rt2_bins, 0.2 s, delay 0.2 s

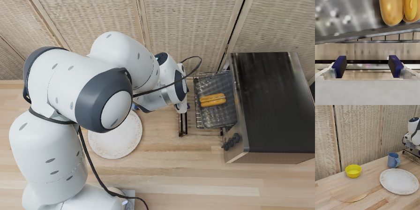R 447 -313 80, -1 -37 -93, -100 0 1, 75. Camera -1 -250 919, 44 7 -89, 3 -100 -6

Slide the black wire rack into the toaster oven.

0 128 119 129 128 128 128 17
